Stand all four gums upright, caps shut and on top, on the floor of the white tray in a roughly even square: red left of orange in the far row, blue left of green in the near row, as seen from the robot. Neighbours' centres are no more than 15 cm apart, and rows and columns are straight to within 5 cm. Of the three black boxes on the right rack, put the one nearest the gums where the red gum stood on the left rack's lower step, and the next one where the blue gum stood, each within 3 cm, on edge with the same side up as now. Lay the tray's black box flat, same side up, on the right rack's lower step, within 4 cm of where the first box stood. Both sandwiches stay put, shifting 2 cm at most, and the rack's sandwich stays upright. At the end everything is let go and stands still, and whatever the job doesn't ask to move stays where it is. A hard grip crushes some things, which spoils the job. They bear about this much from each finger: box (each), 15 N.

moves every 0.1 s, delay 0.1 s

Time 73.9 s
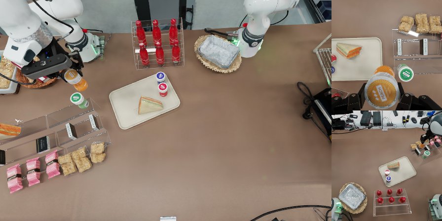C567 R416634348502600499407502464056e368561459

R572518544500509502490
R572524541500509502490
R571530538500509502490
R569539535500508502490
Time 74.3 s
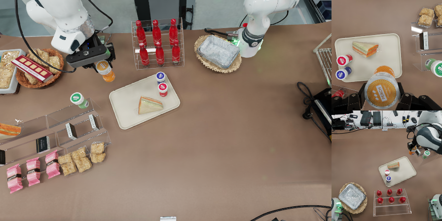C567 R441641361501600500405501469056e371562458

R566545532500507502490
R558556528500505502490
R550564523500504502490
R534575514499503503490
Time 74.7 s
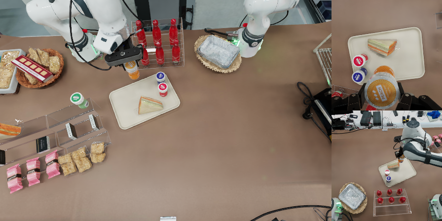C567 R463656371503600501404503474056e376562451

R522582508498503503490
R509586503498502503490
R501587500498501503490
R497578498498501503490
